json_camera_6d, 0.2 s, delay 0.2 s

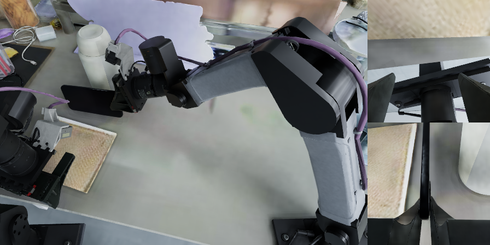R -181 -48 633, -92 9 37, 22 -66 72, 9. L -311 153 518, 5 55 84, 95 23 -21, 87. Camera 556, 2 -57 -82
{"right": {"position": [-0.181, -0.048, 0.633], "rotation": [-0.308, -0.746, -0.590, 0.223, -0.659, 0.718], "gripper": 0.009}, "left": {"position": [-0.311, 0.153, 0.518], "rotation": [0.313, -0.804, 0.506, 0.948, 0.234, -0.214], "gripper": 0.087}}

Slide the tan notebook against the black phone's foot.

{"right": {"position": [-0.186, -0.069, 0.622], "rotation": [-0.255, -0.760, -0.598, 0.215, -0.647, 0.731], "gripper": 0.000}, "left": {"position": [-0.319, 0.154, 0.520], "rotation": [0.298, -0.804, 0.514, 0.955, 0.250, -0.162], "gripper": 0.087}}
